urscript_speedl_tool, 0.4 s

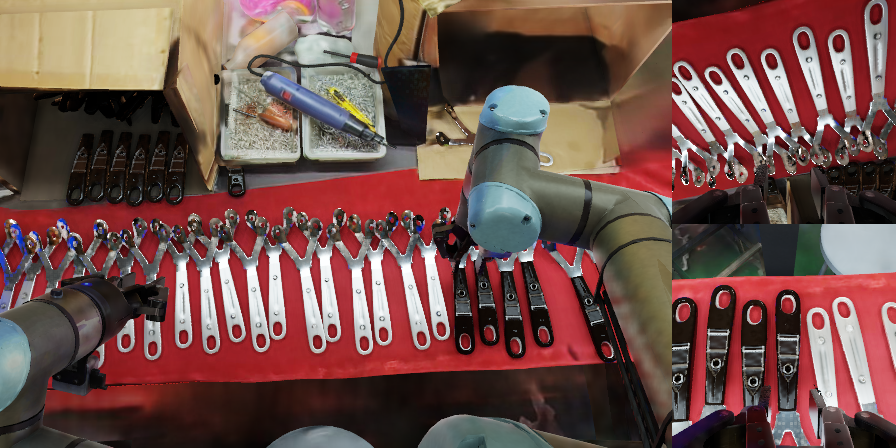R 212 824 250, 0 95 -31, -100 0 1, 34. L -267 717 190, 10 87 48, -98 0 20, 38. Camera 892, 0 93 36, 100 0 0

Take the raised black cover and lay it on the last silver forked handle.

speedl(in_tool([0.038, -0.127, -0.182, 0.00, 0.00, 0.00]), a=5) # right
rq_move(155) # right
speedl(in_tool([0.001, 0.000, 0.001, 0.00, 0.00, 0.00]), a=5) # left
rq_move(142) # left
